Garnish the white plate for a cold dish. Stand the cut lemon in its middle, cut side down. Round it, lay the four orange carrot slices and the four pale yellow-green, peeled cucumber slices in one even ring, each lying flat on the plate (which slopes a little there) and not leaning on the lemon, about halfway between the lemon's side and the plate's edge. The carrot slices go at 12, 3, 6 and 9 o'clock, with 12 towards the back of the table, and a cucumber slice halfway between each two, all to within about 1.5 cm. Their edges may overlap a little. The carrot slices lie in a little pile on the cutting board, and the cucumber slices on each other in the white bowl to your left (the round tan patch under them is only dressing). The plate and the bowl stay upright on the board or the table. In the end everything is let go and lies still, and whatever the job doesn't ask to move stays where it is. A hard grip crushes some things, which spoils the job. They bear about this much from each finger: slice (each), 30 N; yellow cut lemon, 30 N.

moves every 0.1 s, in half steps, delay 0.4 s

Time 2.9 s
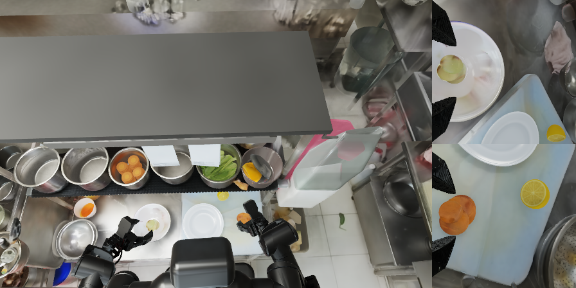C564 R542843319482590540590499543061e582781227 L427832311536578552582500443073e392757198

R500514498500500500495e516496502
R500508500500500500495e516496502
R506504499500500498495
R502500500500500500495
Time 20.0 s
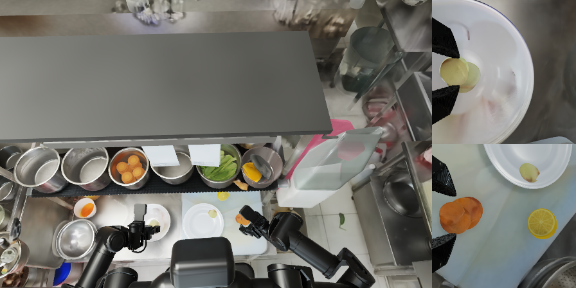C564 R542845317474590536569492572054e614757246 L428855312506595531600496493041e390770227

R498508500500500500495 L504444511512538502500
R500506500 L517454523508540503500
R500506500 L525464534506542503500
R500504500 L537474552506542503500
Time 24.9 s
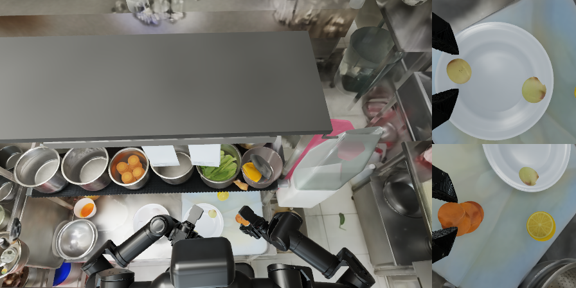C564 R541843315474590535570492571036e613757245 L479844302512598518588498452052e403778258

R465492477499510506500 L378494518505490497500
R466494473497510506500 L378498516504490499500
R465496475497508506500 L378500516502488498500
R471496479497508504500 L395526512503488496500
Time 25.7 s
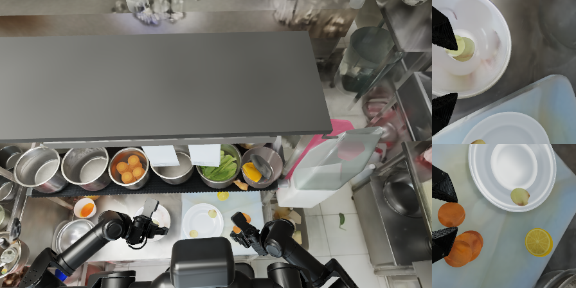C564 R530840306474590535579498562036e605767238 L438837311516595526593495462062e373749247

L500510498e503508492
Le503506494
L504500503
hold
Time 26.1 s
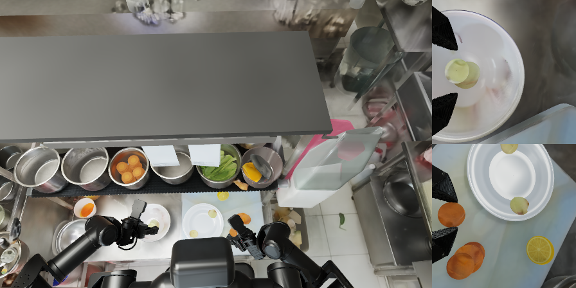C564 R526840303474590535581501559036e604768237 L427847312515595527594494467062e370744243

L501498504
hold
hold
hold
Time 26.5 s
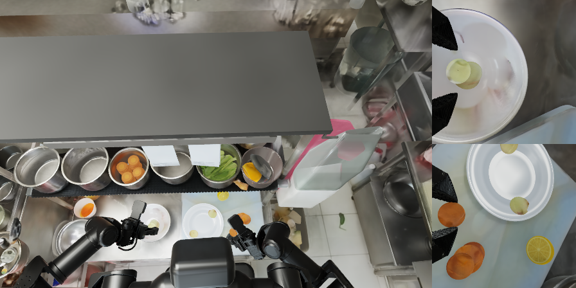C564 R526840303474590535581501559036e604768237 L427848312516595527594494467062e371745242

hold
R479502503500500502500 L500506500500500500495
R458502508499502504500 L500512500500500500495
R425502515499504508500 L502522500500500498494
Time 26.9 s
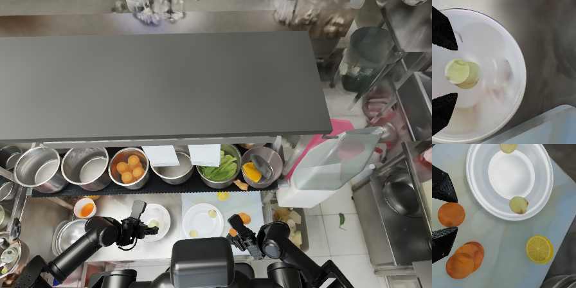C564 R526840303474590535581500559036e603769237 L427847312516595527594493467062e370745243

R402502521498504512500 L504526501500500498494
R385500525500504516500e426546537 L502524498498500500494
R383500527500504514500e425540539 L504518499498500498494
R383502525498502512500 L502512500500500498494
R379498526498504514500 L502512500500500500495
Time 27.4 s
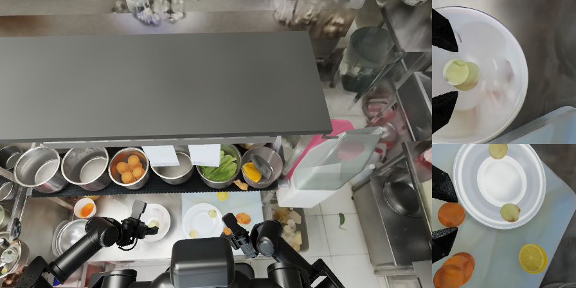C564 R516841305472589535582503557036e595775239 L427850313516595528594493467057e371747242

R385498527500504514500 L502512498
R389500524500504514500 L502508498
R421518514498502510500 L502506500
R448532508 L502506500
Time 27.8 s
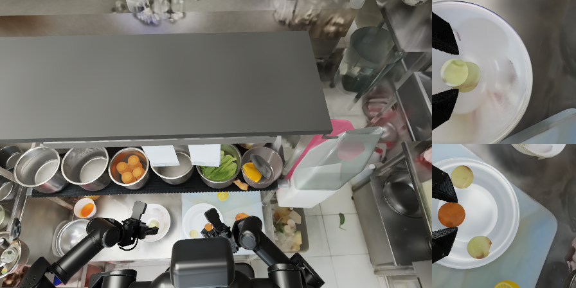C564 R494842310466587535583511555036e580783246 L427854313517595527594492467050e372749242

R479534503e501498518 L500506500
R490524500e510496516 L500506500
R502514500 L500504500
R502506500
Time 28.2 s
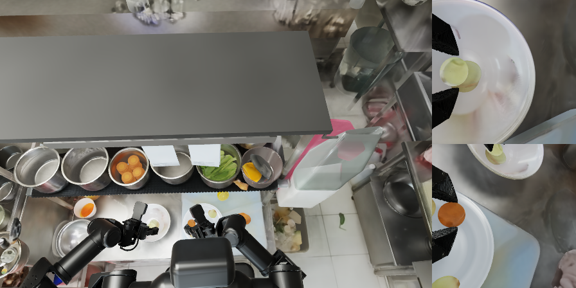C564 R476844314460584536583517552036e568786250 L427855312517595527594492467048e373750242

hold
hold
R502502500500500500514 L502502500500500500495
R502502500500500500512 L502502500500500500495
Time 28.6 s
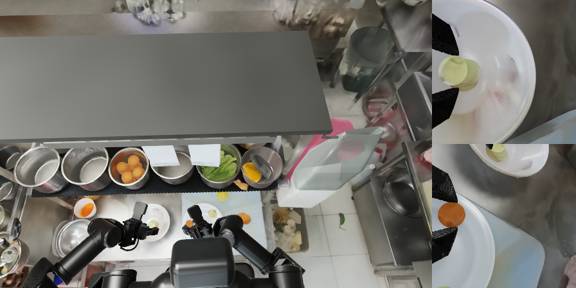C564 R474848314460584536583518553036e568786252 L427856312517595527594492467048e373750242

R500502500500500500509 L500502500500500500494
L500500498500500500494
L500502498500500500494
Re512496512 L501502496500500500494
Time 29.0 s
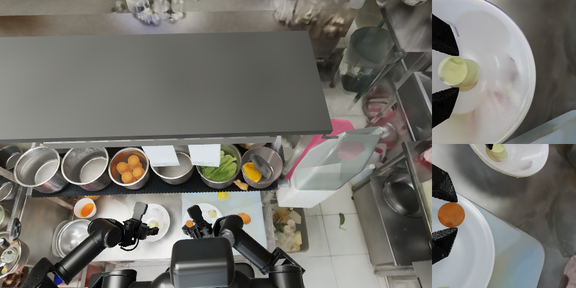C564 R474848315460584536583517553041e568786252 L427856313517595527594492467046e373751242

R502478500e512496512 L501502496500500500495
R510458502 L501502496500500500495
R541452508502492498500 L501492496500500500507
R577462510505482495500 L501482496
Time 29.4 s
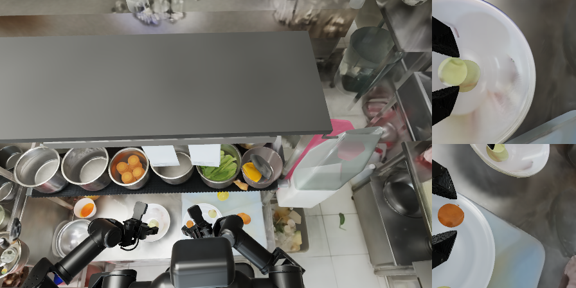C564 R474848314460584536583518552047e569786253 L427856313517595527594492467043e373751242

R617482518505478491507 L500464500504506499500
R629494518506476489507 L499452504510512498500
R639502519506476487510 L501440506517520496500
R637502517506476487507 L507434507519524497500
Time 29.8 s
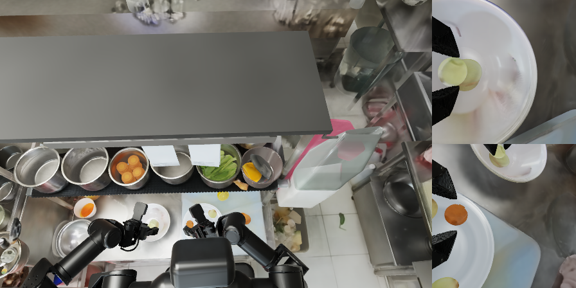C564 R479842314459585533581517557047e574784255 L428855312517595527594492468043e372749242

R639502517508474487508 L521444519516526500500
R638502513506474487505 L535458534512528502500
R636504511504476486507 L550468554510526500500
R632504512506476487505 L553474565510524500500
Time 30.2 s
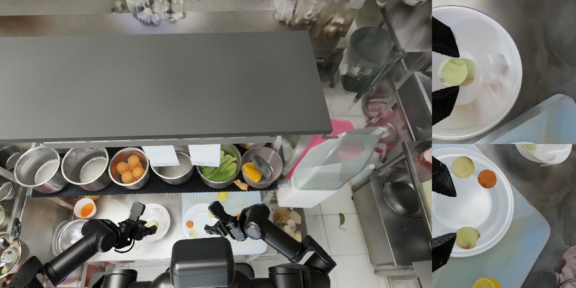C564 R503841316459587528570510571055e595772259 L428845314523591534590493458043e368740242

R606502506504480488506 L546482556508518499500
R583502500501486492500 L534484546506512501500e523546522
R542500502501494496500 L519492523504506501500
R520502501 L510494512
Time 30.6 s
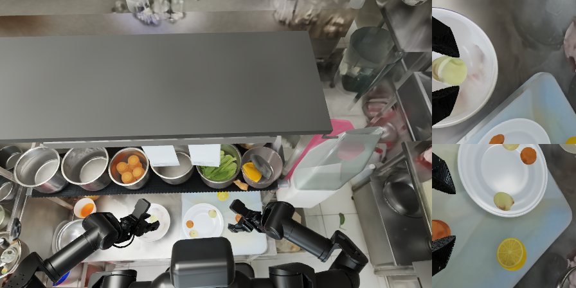C564 R529842319460588524556502583062e613754259 L435838320528589535580498440043e369740244

L501496504
hold
R496500497
hold
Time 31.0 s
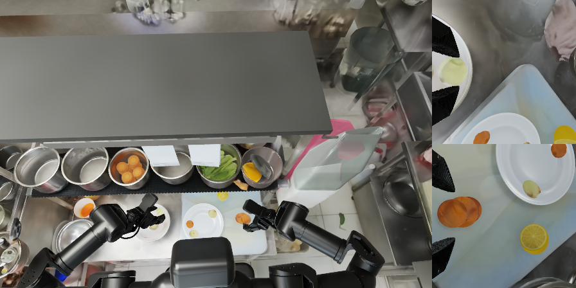C564 R543842320463590522548499587066e620743257 L441836327531588536576500434043e372749248

hold
hold
hold
hold
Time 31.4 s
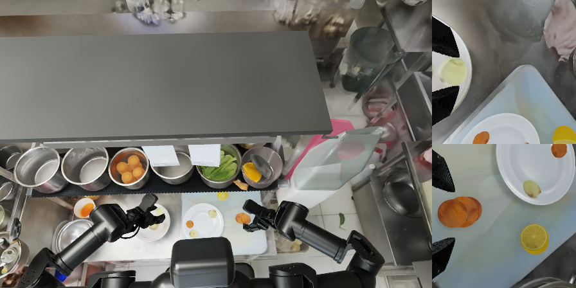C564 R543842320463590522548499587066e620743258 L441836327531588536576500435043e373749248

R500504500500500502495 L519500493498498498500
R500510500498500502495 L539500486497498495500
R505522497494500501495 L573500475497496491500
R500524498493500503494 L592500467496494489500
R500522500495500503494 L610504456490494488500
R500520500495500503494 L612508458485492492500
R500516500 L617512459481492495500e600598523
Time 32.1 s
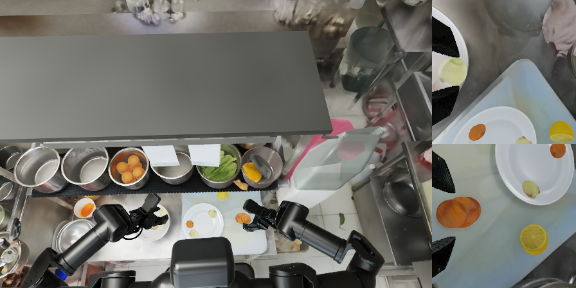C564 R542843319462590521548500588063e620743258 L446836325532588536577498436043e375753248

R500512502 L615514463478494499500e608586535
R498510500 L617514463476494498500
R498512500 L613516463476492498500
R500510500 L609518460476492500500
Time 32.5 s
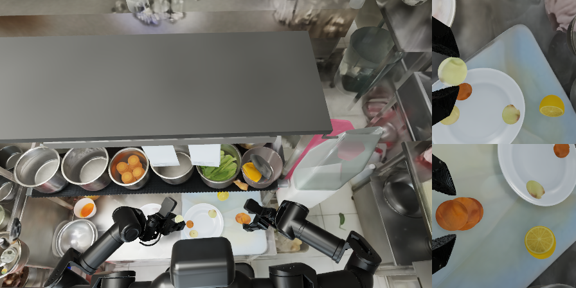C564 R542847319460590518548504587057e619745258 L467837317534589530580489441043e387767250

R500508498 L605520459476494500500e570518543
R500508498 L577530471482496499500e544506533
R501508496 L543542482491498503500
R501508496 L518540491
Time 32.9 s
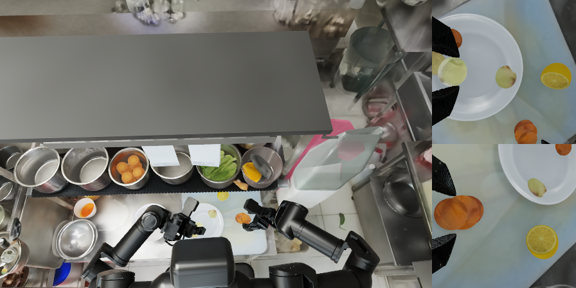C564 R542849320459590518548504587056e618746258 L489840309533593517583480449043e407781256

R500508498 L509530493
R500506498 L498518498
R498504498 L499508496
R498504498 L499504496
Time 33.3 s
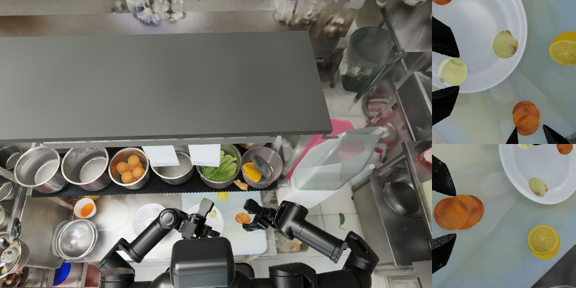C564 R542850320459590518548504587056e618747258 L503846304533594509585475453043e417783261

R500504498 L499504496
R502504498 L498504498
hold
hold
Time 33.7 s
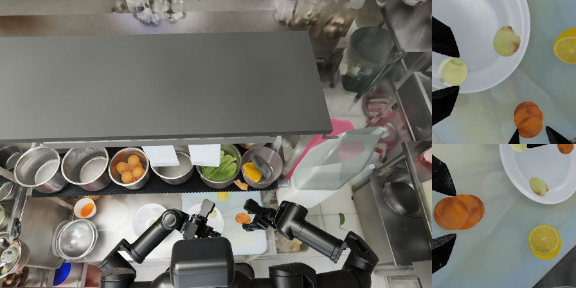C564 R542850320459590518548504587056e618747258 L504848304533594508585475454043e418784261

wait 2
R500500498500500500495 L500502500498500500514
R500500500500500500495 L500502500498500500511
R500500500500500500494 L500500500500502500508
R500500500500500500494
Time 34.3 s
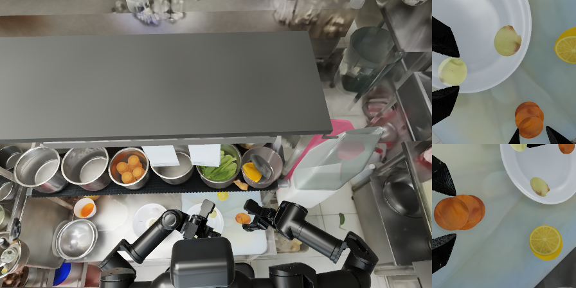C564 R542851319459590518548505587056e618747258 L504849304532594508585475454043e418784261

R500500500500500500494
R500500500500500500494
R500500500500500500494 L500478500
R500500500500500500494 L498456500
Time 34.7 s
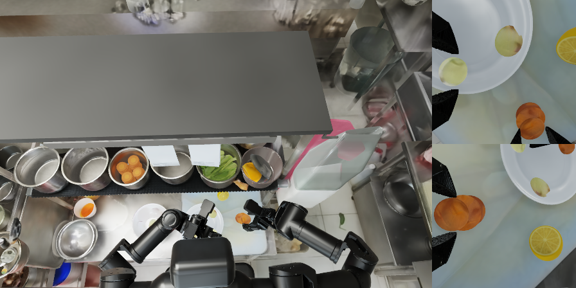C564 R542851319459590518548505587051e618747258 L503849303532594507585474454053e418784261

R500500500500500500495 L458450512511504496500e443478501
R500500500500500500507 L418456520519510493500e403464487
R500492500 L379472526527514496507
R500482500 L373480523527516494507
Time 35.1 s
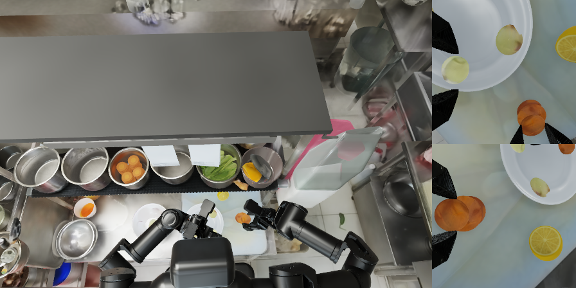C564 R542851319459590518548505587047e618747258 L504846303532594506585474453053e416783261

R498468500 L365486520525516494509
R498458502 L366488518525514494506
R483462489502512498500 L366492514520514499500
R471468477505526497500 L365498508514516504500
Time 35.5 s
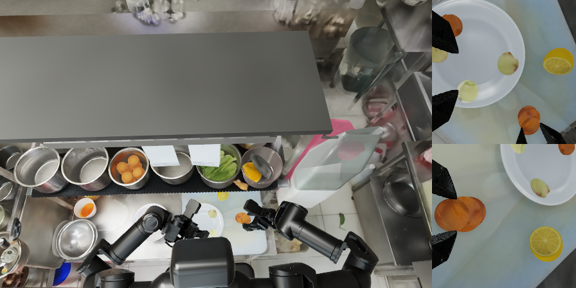C564 R542850319459590517548505587047e618747258 L487838307539591517579477443056e399775257

R452480456502530498500 L366502514511516506500
R445488449500532500500 L362504517511516506500
R441490447500532502500 L377532512504516513500
R443492447502532502500 L392558508497516522500
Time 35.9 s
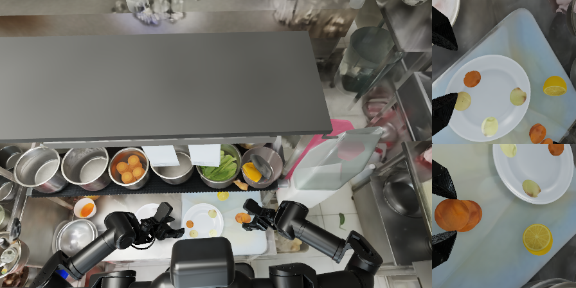C564 R541843318462590521555503584047e619745257 L461836312546585527571484431063e376754246

R453494452500526502500 L437560505491510519500e515552496
R460496459498520502500e471548465 L468552509491506519500e524570502
R476496482500510502500e481530477 L495526507497502508500
R483498489 L503504509
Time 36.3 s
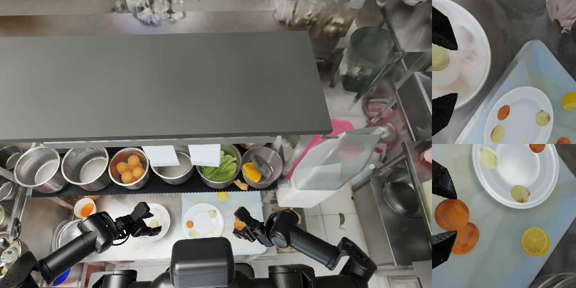C564 R532841310471590532574500568047e616753253 L436839315544586526561493421063e367735244

hold
hold
hold
R476500496496502499500 L498510500500508502495
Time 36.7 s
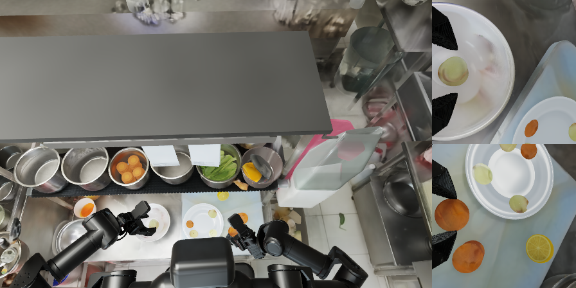C564 R526840304474590535581500559047e611760248 L430847316536591521558495419063e370743244

R453502491492502499500 L498516500502518502495
R412502491486504500500 L502524498504528501494
R388504489482508501500 L500532498504534501494
R366502490481508503500 L501530496502526502494
R367504486480506501500 L500522498500514502494
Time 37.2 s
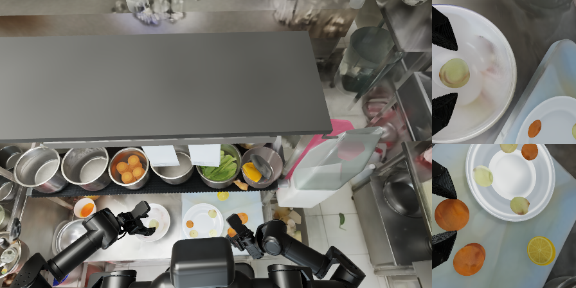C564 R524840303475591533581501558047e607763249 L430848316536591519555496416061e370744244

R395516488484504502500 L504516501
R426528495490504502500 L502516502
R468532499 L502514500
R488528498 L502510500
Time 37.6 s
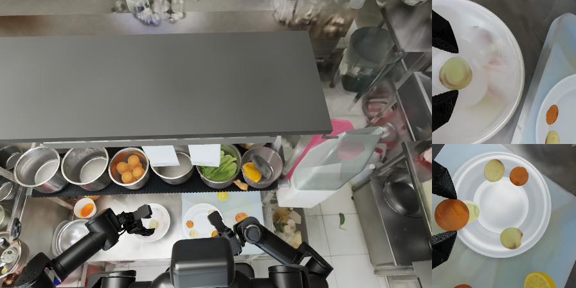C564 R504842299479595522584507553047e588778255 L429853316538591514537498407054e371746245

R500516500 L502506500
R500506498
hold
hold
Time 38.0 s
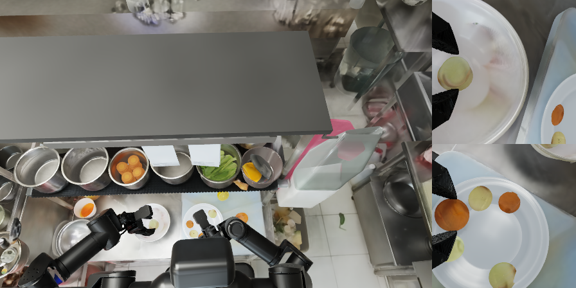C564 R491847298478596516585511551047e576783258 L429856316538591513536498407051e372748246

R500502500500500500514 L504500501500500498495
R500504500500500500512 L506498501500500500495
R500504500500500500509 L504500501500500500494
L504500501500500500494
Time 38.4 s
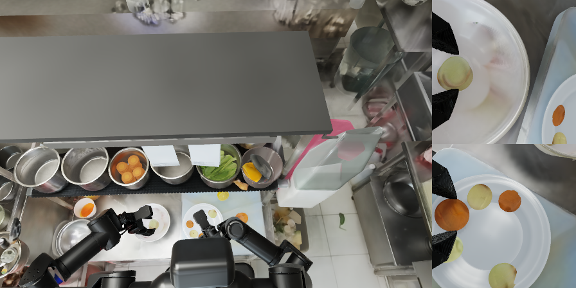C564 R491848298478596516585511551047e575783258 L429857316538591513536498407051e372748246

L502500500500500500494
L500500500500500500494
R502480500 L500500498500500500495
R504460501 L500502498500500500495
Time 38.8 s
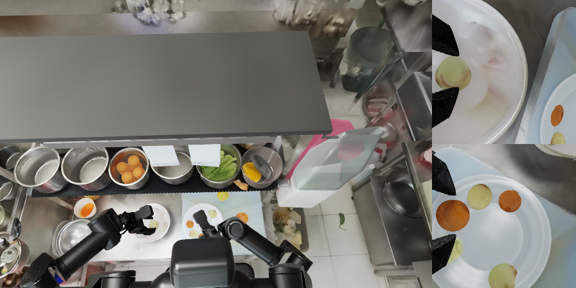C564 R491849298478596516585511551057e575783258 L430857316538591513536498407046e372749246

R535454522506492501500 L499490496500500500507
R569462541510484502500e574460530 L497480495
R602482558514482502507e602444524 L496458499500496500500
R500500500500500500507 L500500500500500500507
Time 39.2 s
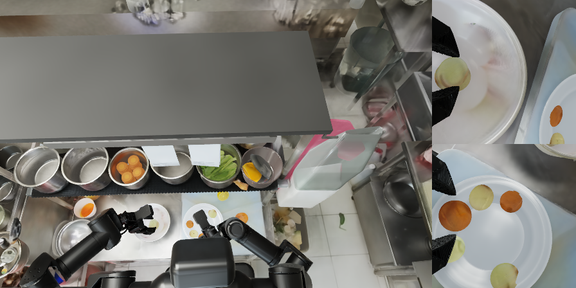C564 R491847297478596515586511551057e577782259 L430856317538591514536499407043e372748246

R500500500500500500505 L500500500500500500500
R484494485497490510500 L503498492
R525498520 L497490506
R503498505 L497496504
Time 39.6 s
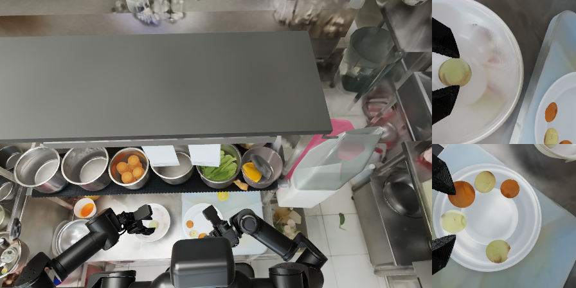C564 R502841303475595519581510558060e587777262 L430853316538591514537498407041e371746246

L500498502
hold
R519500509504496501509 L500494502502506500514
R537500520506494501509 L500492502502514500500
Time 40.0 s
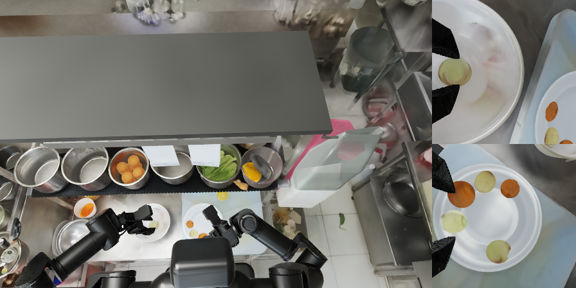C564 R500841302473595517580512559063e587777262 L430853315539591513538497407039e371746246

R570500535510490500507 L500490502502522500506
R588502544512486500500 L497488504502528500500
R607502553514484498500 L495486503502530500504
R612502551514482498500e592416494 L495486503502530500505
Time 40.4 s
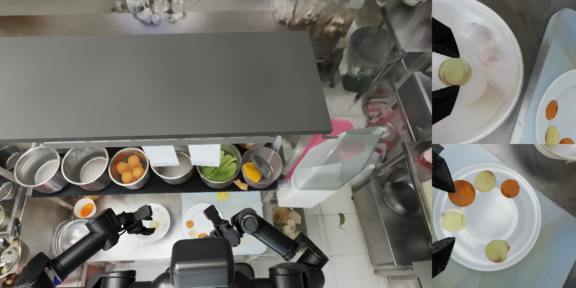C564 R502841303472594517578512561067e589775262 L430852315539591512535498406045e371745246

R610500551516484498500 L497488504502530502510
R606502546514484498500 L497488504504528503508
R584502531509488497500 L501490504502522498508
R565502524507492497500 L499492504500518500505
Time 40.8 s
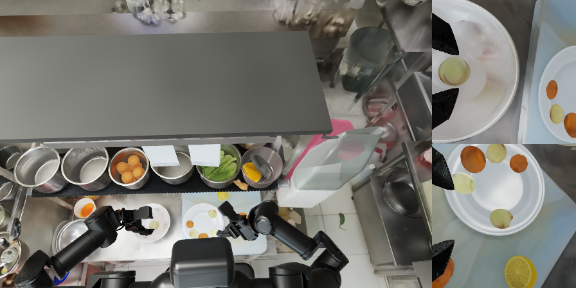C564 R518842312468592522571509570071e603766261 L431850315541591505514499401051e370744247

R532502513504496499500 L497496506502508500500
R516504502 L501498504
hold
hold
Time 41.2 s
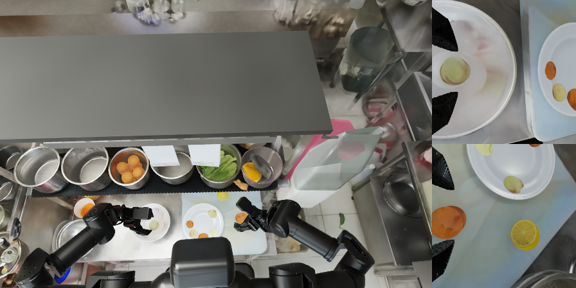C564 R536842321464590526563502577071e615751259 L430848314541591498496500400060e371744249

hold
R500518498500506498495 L498516500500508500495
R501534496500512500495 L500532498500514500495
R495538491498512502495 L502536498498512500494
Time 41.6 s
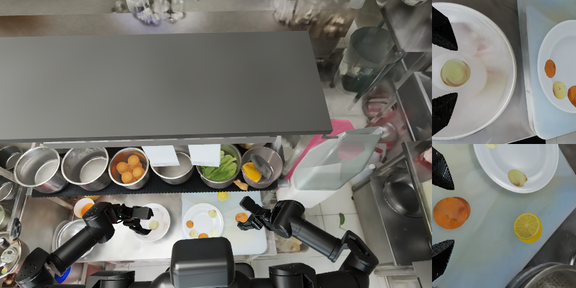C564 R538842322465590527563501578071e617749258 L430847315541591498493501400062e371745250

R498536490498510500494 L502532500500508500494
R495526495500506500494 L501524504500504500494
R497520495498502502495 L502518500500502500495
R498514498 L502512502
R498512500 L502510500
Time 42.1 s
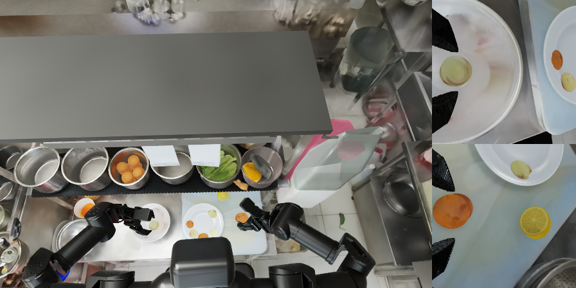C564 R539847322468590530568500573067e616751257 L430853314540591494485500401057e373748251

R496506499 L504506501
hold
hold
hold
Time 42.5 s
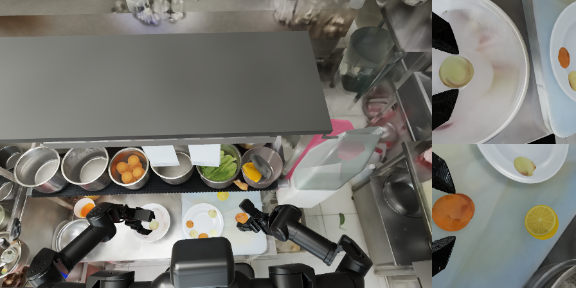C564 R539851321468590530569501572062e615753256 L430856315540591494484500401052e374751251

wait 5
R500500500500500500495 L500500500500500500495
R500502500500500500495 L502500500500500500495
R500502500500500500494 L502500500500498500494
R500500500500500500494 L502500500500498500494
R502500500500500500494 L502500500500500500494
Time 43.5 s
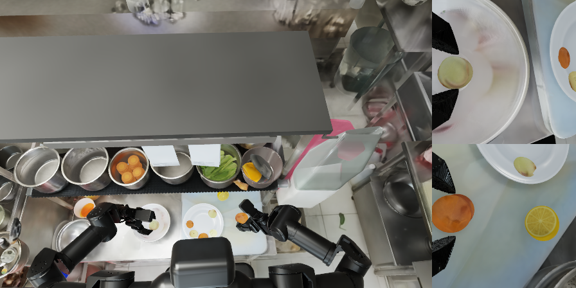C564 R539851321468590530569501572062e614754256 L430857315540591494484500401051e375751252

R502500500500500500494 L500500500500500500495
R502500500500500498494 L500500500500500500507
R502500500500500498495 L500502500
R502500500500500500495 L500500500
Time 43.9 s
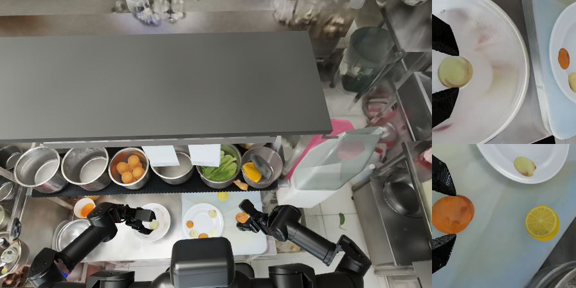C564 R538852321467590530569501572055e614754256 L430857315540591494485500401047e375751252

R502502500500500500507 L500500500
R502490500
R500480498
R494462497
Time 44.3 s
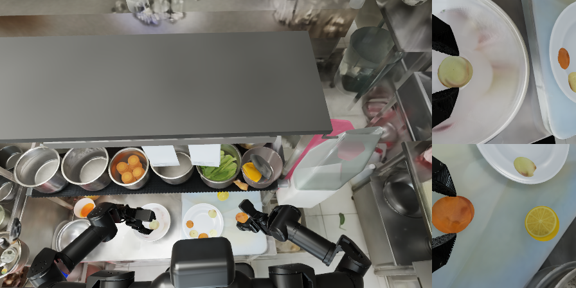C564 R538852321468590530569501572054e614754256 L430857315540591494484500401047e375751252

R489450494502502500500
R472456473504508501500
R457470453502514500500
R444482431498516502500
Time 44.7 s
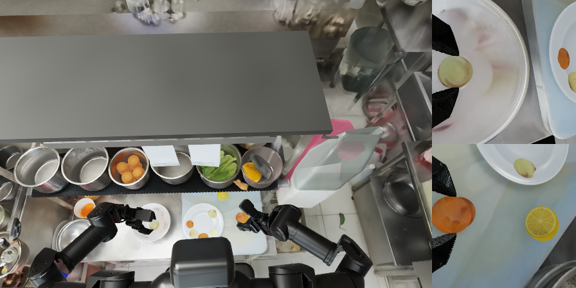C564 R539849320468590529569501572054e615753256 L430857315540591494484500401047e375751252

R437484434500516502500
R446488443499512504500
R454490455499510504500
R476494474500506502500e485522480
